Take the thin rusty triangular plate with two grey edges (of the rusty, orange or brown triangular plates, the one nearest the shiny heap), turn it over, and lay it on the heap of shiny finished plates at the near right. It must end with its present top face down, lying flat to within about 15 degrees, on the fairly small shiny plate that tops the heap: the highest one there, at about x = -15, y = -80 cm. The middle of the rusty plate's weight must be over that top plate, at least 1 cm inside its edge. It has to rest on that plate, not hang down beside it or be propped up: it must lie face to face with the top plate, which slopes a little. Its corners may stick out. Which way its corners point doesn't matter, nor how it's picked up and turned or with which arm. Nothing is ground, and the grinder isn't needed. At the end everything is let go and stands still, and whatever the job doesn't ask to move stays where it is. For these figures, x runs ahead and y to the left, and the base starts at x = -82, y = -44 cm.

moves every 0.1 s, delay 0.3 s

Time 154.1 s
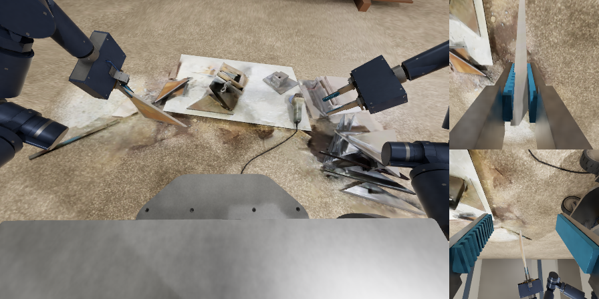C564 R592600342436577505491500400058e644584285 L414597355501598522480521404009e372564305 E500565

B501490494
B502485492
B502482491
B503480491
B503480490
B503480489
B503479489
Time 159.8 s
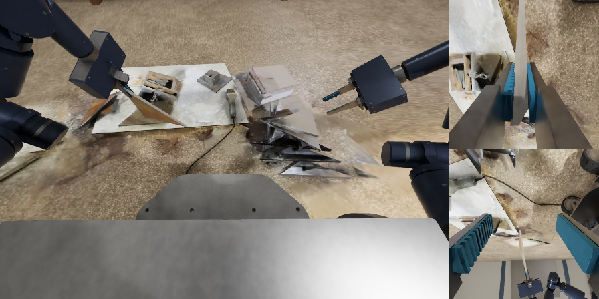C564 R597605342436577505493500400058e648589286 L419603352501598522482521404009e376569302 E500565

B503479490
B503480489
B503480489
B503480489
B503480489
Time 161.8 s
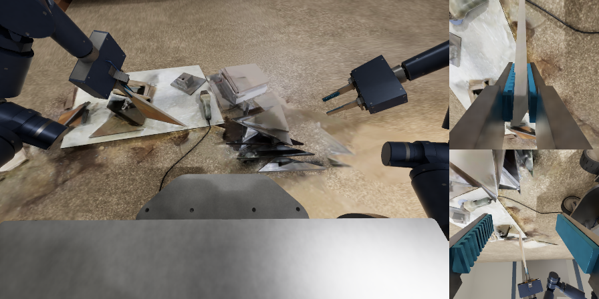C564 R596603339436577505492500400058e647587283 L417601350501598522481521404009e375567300 E500565

B501480489
B501480489
B501480489
B502480489
B502479489
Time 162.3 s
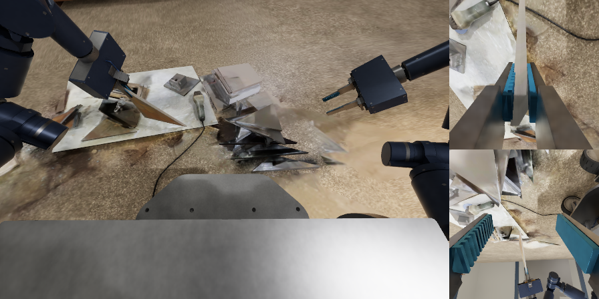C565 R595603341436577505492500400058e646587285 L416601354501598522481521404009e374567304 E500565

B502479489
B501479489
B501479489
B501480489
B501480490
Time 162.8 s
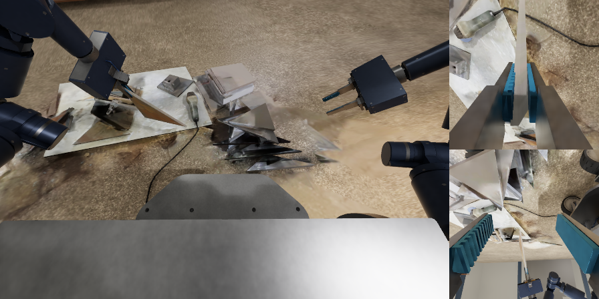C564 R593601342436577505491500400058e644585285 L415599355501598522480521404009e372565305 E500565

B502480489
B502480489
B502480489
B502479489
B501479489
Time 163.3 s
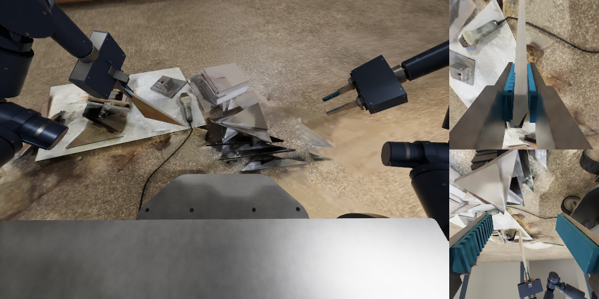C564 R594602343436577505492500400058e645586287 L416599355501598522481521404009e373566306 E500565

B501479489
B501479489
B501480489
B502480489
B502480489
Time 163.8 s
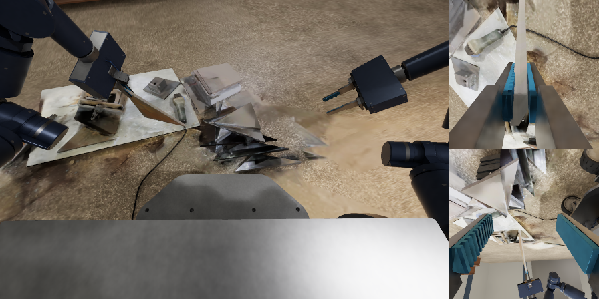C564 R595603344436577505492500400058e647587288 L417601355501598522481521404009e374567305 E500565

B502480489
B502479489
B501479489
B501479489
B501479489
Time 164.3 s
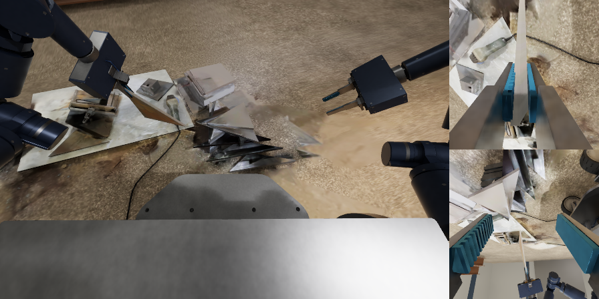C564 R595601342436577506491500400058e645585285 L417599356501598522480521404009e373565306 E500565

B501480489
B502480489
B502480489
B502480489
B502479489
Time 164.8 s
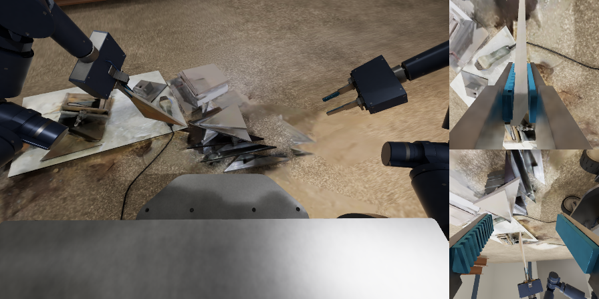C565 R593606343436577505492500400058e644590287 L415604355501598522481521404009e372570305 E500565

B502479489
B501479489
B501479489
B501479489
B502480489
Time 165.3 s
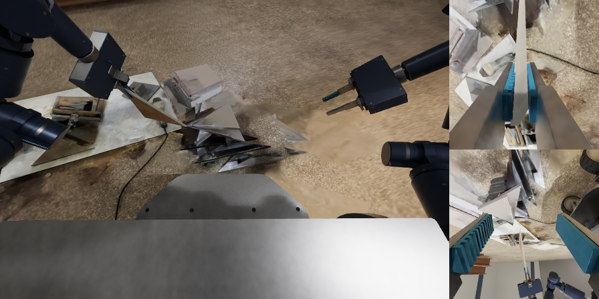C564 R592602340436577505493500400058e643586284 L414600351501598522481521404009e371566300 E500565

B502480489
B502480489
B502480489
B501479489
B501479489
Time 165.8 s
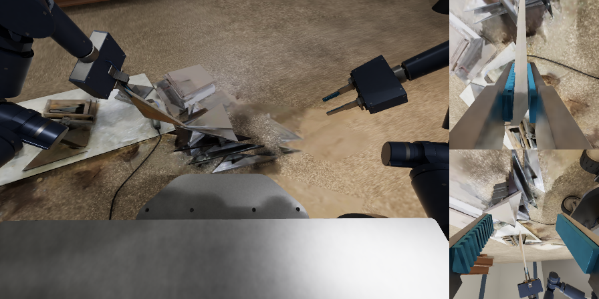C564 R597602342436577505491500400058e648586286 L419600355501598522480521404009e376567306 E500565

B501479489
B502479489
B502479489
B502479489
B502479489
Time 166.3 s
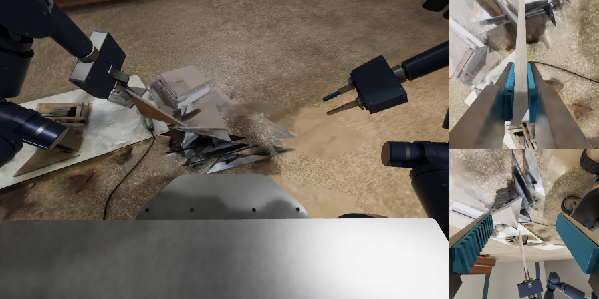C564 R594601342436577505492500400058e645586286 L416599354501598522481521404009e373566305 E500565

B502480489
B502480489
B501485492
B500490495
B500494497
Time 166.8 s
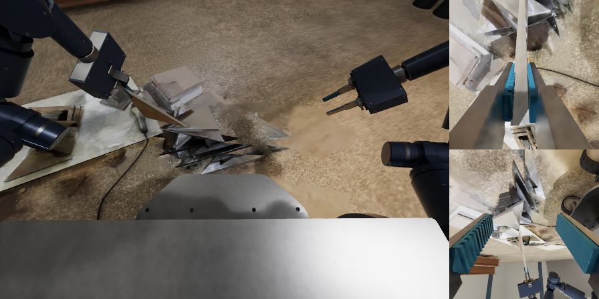C565 R596600342436577505492500400058e647584286 L418597355501598522480521404009e374564305 E500565

hold
hold
hold
hold
L505500503501500501492
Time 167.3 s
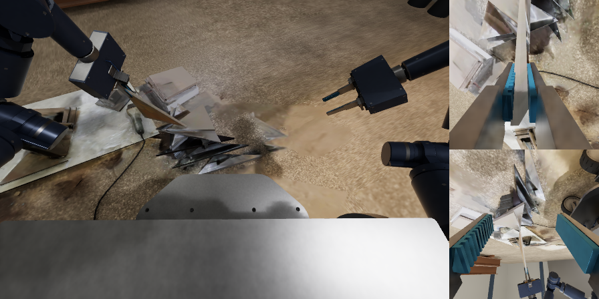C565 R595602341436577505492500400058e646586285 L417600353501598522481521404009e375566303 E500565

L510500506
L512501507502501500492
L512501507
L508501504
L508500505501500501492
L511500507
L513500507502501501492
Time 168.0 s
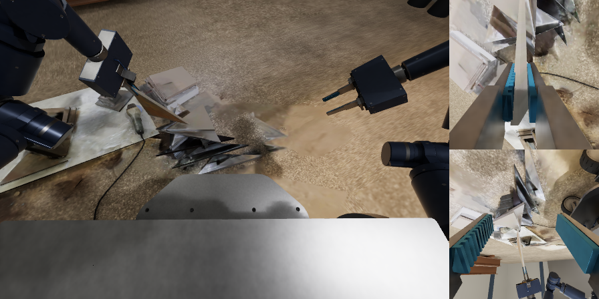C565 R595602341436577505492500400058e646586285 L422600356501597524480524405009e378566304 E500565

L513501507e515505503
L512501507501501500492e516506503
L512500506501501500492
L512500507
L512501507502501501492
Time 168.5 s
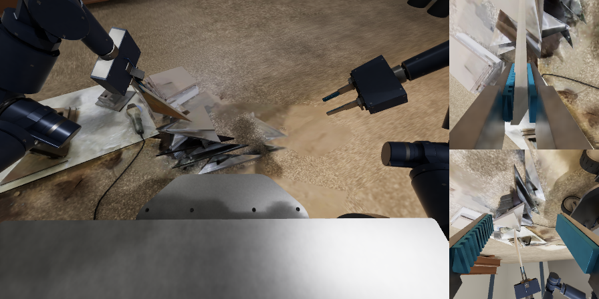C565 R595602341436577505492500400058e646586285 L428600359499596526479525406009e384565306 E500565

L513501507
L513500507e517504502
L513500507502500500492e518505501
L513501507502501500492
L510501506
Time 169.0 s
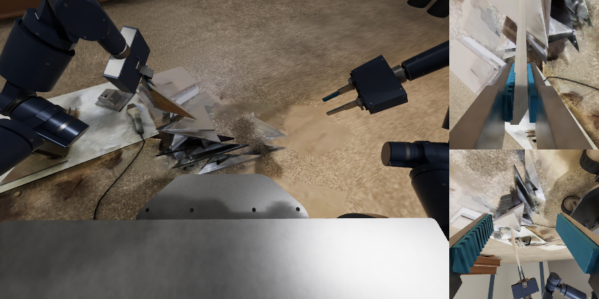C565 R595602341436577505492500400058e646586285 L434600363499596528477527407009e390565307 E500565

L510500506501500501492
L512500507e518503501
L513500507502501501492e519505500
L513501507
L513501507
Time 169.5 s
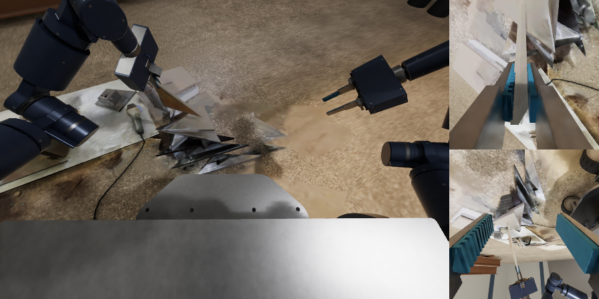C565 R595602341436577505492500400058e646586285 L440600367498595531476529407009e397565308 E500565

L513500507502501500492
L511500506
L510504505502501500492e513508498
L510507505502501499492e513513497
L511509505502501498492
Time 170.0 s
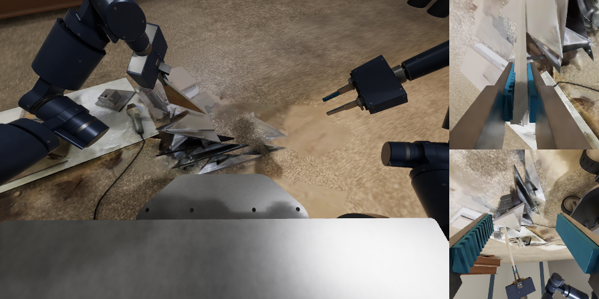C565 R595602341436577505492500400058e646586285 L446601370498594533475532409009e404566308 E500565

L510509505502502498492
L509508504
L504509501501501498492
L501510499501501497492
L499511499501501497492e499519495
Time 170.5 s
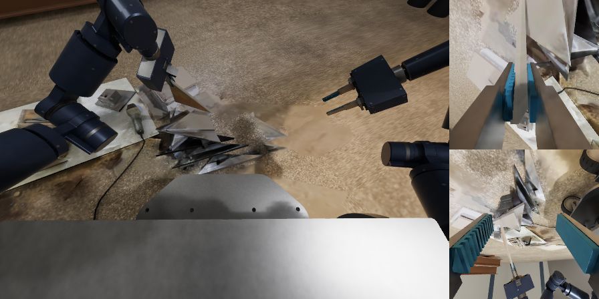C565 R595602341436577505492500400058e646586285 L451605373501593536473535410009e407571307 E500565

L499509499e500518495
L499509499501500498492
L500507499
L500506499501501498492
L500506499501501498492
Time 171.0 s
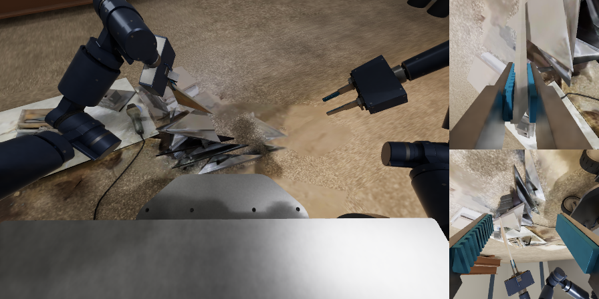C565 R595602341436577505492500400058e646586285 L451610372506592538473538411009e405577305 E500565

L500506499500501498492
L499505499500501498492
L499504499
L500504499501501498492
L500504499
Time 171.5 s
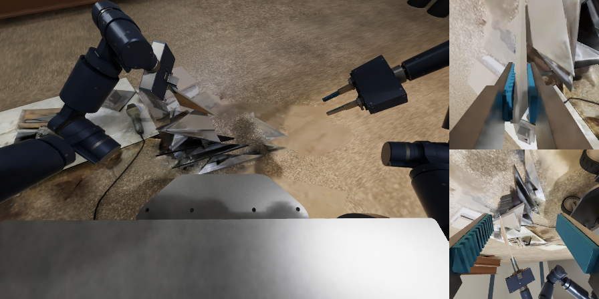C565 R595602341436577505492500400058e646586285 L451612372509592539473540412009e403581304 E500565

L500504500
L500503500500500499492
L500502500500501498492
L500502499
L500502499500500498492
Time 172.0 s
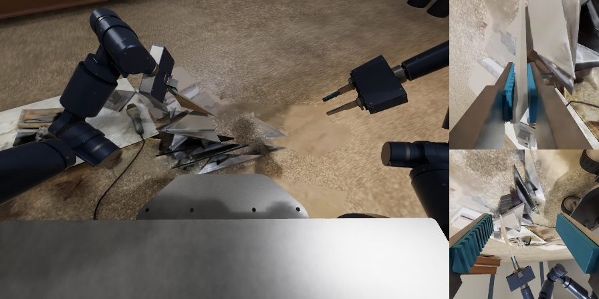C565 R595602341436577505492500400058e646586285 L451614371512591539473541413009e401584303 E500565

L500502499
L500502500501501499492
L501502500501501498492
L500503499
L500503499500501499492
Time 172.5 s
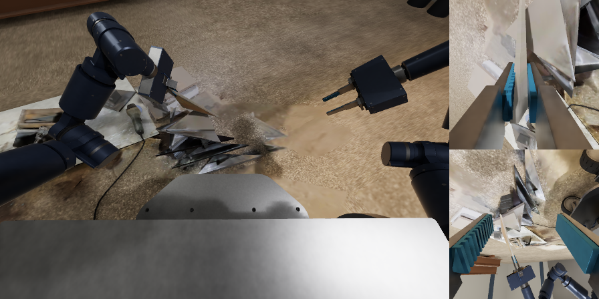C565 R595602341436577505492500400058e646586285 L450615371514591539473542413009e400586302 E500565

L500502500
L500502500500501498492
L500502499
hold
hold
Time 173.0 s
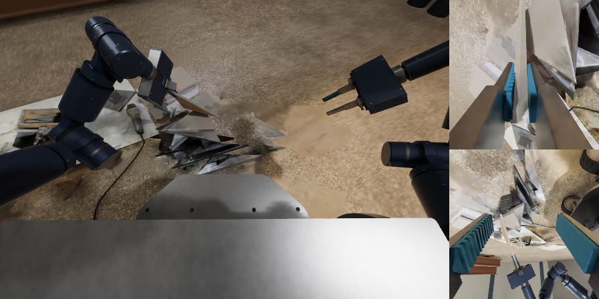C565 R595602341436577505492500400058e646586285 L450617371517590539473543414009e398588301 E500565

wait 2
L500503496503501499492
L498506491505502498492
L496509488506502498492
L497506493503501499492
L497507494503501499492
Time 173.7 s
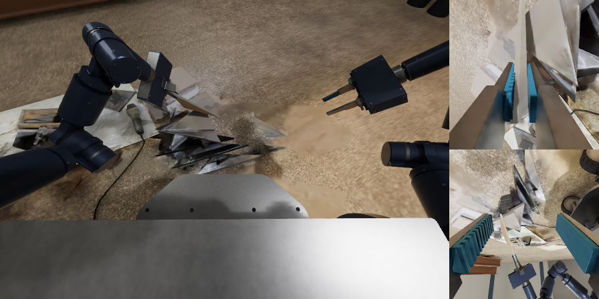C565 R595602341436577505492500400058e646586285 L450618368520588542472547416009e396592298 E500565

L497507492505502498492
L496510490506502498492
L496510490506502499492
L497508492504501499492
L497508493504501499492
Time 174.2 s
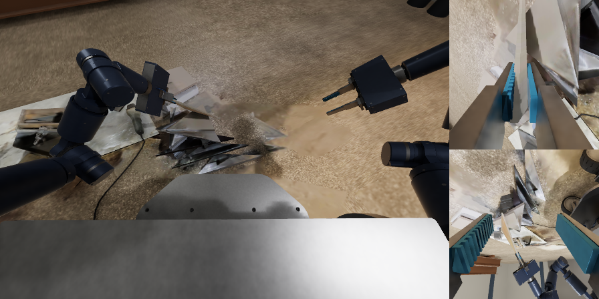C565 R595602341436577505492500400058e646586285 L448621364524584549471555421009e390600292 E500565

L496509492505502499492
L495511491506502499492
L496511491506502498491
L496511491506502498491
L497508494503501499491
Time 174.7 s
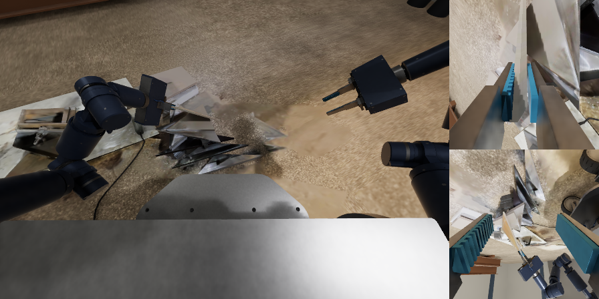C565 R595602341436577505492500400058e646586285 L447626360527578556470563428010e384609283 E500565

L497509494503500499491
L497510493505500498491
L496513492505501498492
L496513492505501499492
L497513492505500498492
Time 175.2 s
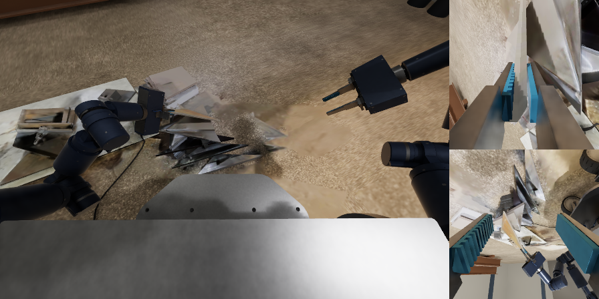C565 R595602340436577505492500400058e646586285 L445630356531571563471570435009e378615273 E500565

L497510494503500499492
L497511494503500499492
L497513493505501498492
L497514493505501498492
L497514492505500499492
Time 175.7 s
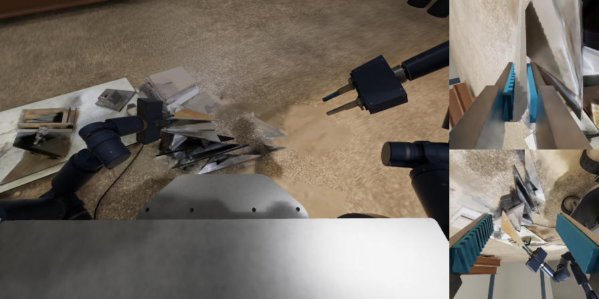C565 R595602340436577505492500400058e646586285 L444634354534564569473577442009e374621260 E500565

L496515492505500499492
L497511494504501499492e490501481
L497512495503501499492e490500483
L497514495504501499492
L497515495505501499492
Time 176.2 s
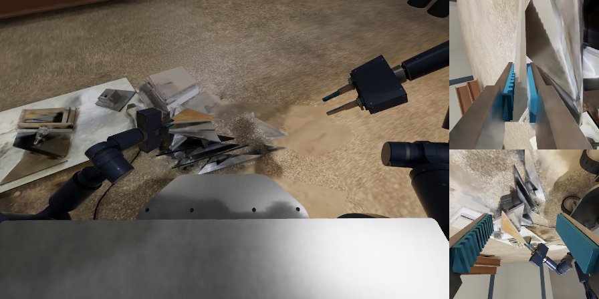C565 R595602340436577505492500400058e646586285 L443639351537555575475583450009e371625246 E500565

L497516494505500499492
L497516494505500499492
L497513495504501499492
L498513496504501499492
L498516496504501499492
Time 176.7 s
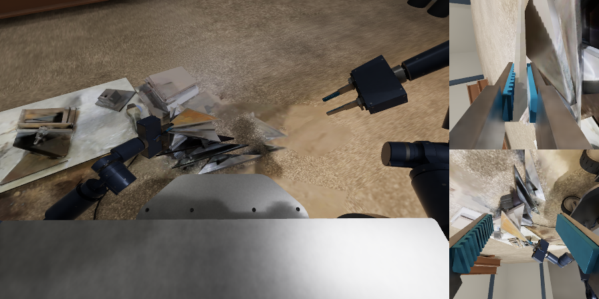C565 R595602340436577505492500400058e646586285 L441645349539546580478589459009e369626235 E500565

L497517495505501499492
L497516495505501499492
L498515496504500500492
L498514497504500500491
L498515497505501499491e514503484
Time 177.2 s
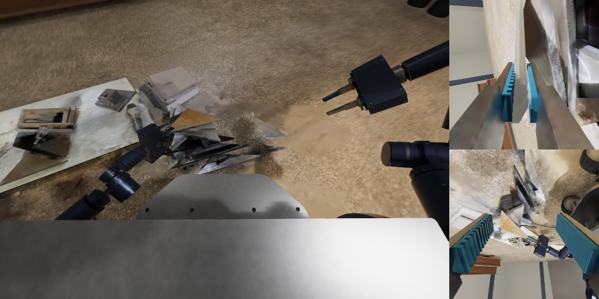C565 R595602340436577505492500400058e646586285 L440651348542537583481593468010e372627224 E500565

L498517497506501499491
L498516497505501499491
L499510498
L499509499503500500491
L499511499504501500490
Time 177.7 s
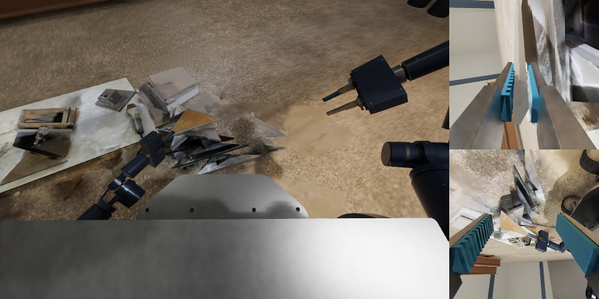C565 R595602340436577505492500400058e646586285 L439658347543528586484596477010e380629216 E500565

L499512499504501500490
L499511499503500500490
L499510499503500500490
L499507499
L499506500501500500490
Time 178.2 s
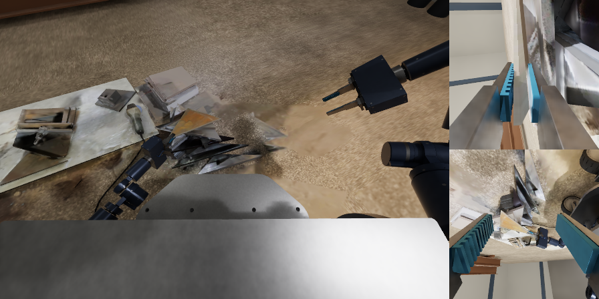C565 R595602340436577505492500400058e646586285 L439662347544522587485597483011e387630213 E500565

L499507500502500500490
L499508499502501500490
L500508499502501500490
L500507500
L499506500502500500490
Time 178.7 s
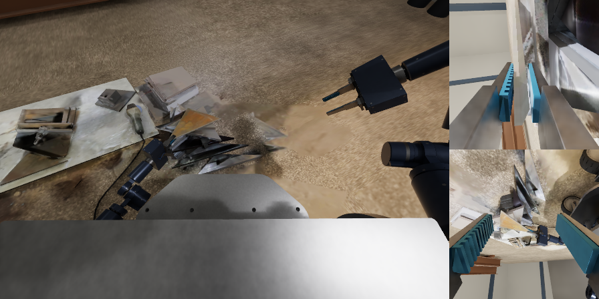C565 R595602340436577505492500400058e646586285 L438665346545518588486598487012e392631212 E500565

L499506500
L499506500
L500504499
L500504499501500501490
L499505500
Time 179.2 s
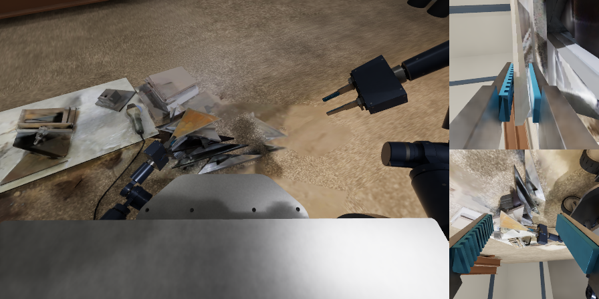C565 R595602340436577505492500400058e646586285 L438667346546515588487599490012e394631213 E500565

L499505500
L499505499501500500490
L500505499
L500505500
L499505500
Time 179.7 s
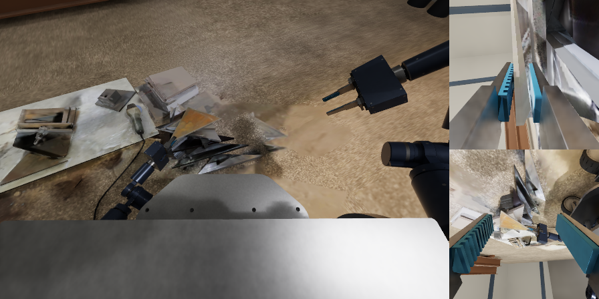C565 R595602340436577505492500400058e646586285 L438668346546514588486599492013e395631214 E500565

L499505500501500501490
L499505500
L499505499501500500490
L499505499
L500505500
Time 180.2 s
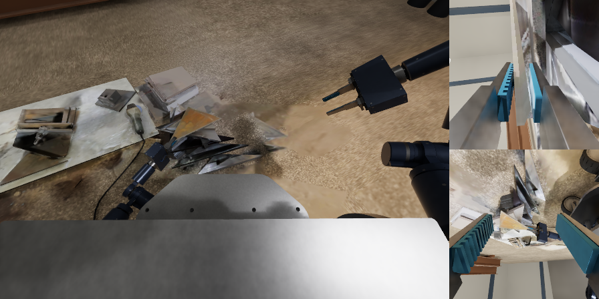C565 R595602340436577505492500400058e646586285 L438669347546512588487599493013e397631215 E500565

L500504500
L499503499
L499502499
L500502499
hold
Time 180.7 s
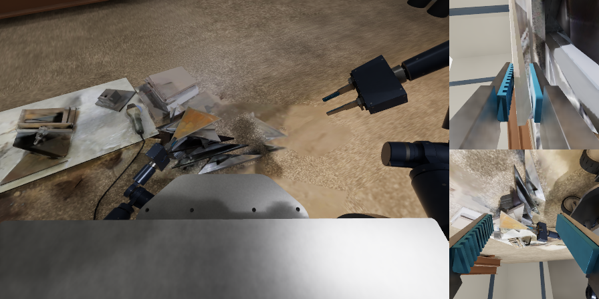C565 R595602340436577505492500400058e646586285 L438670347546511588487599494013e398631216 E500565

hold
L500501500500500500526
L500501500500500500526
L500500500500500500516
hold
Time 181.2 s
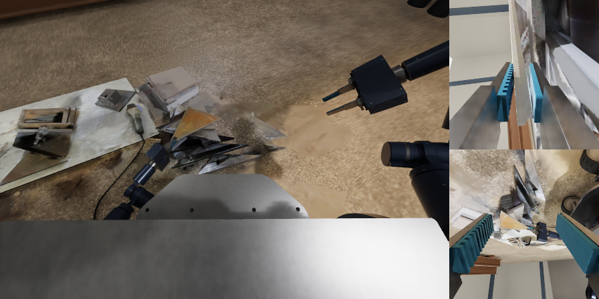C565 R595602340436577505492500400058e646586285 L438671347546512588486599494023e398631216 E500565

hold
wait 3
L497500495
L494500490
L495501490
L495502489
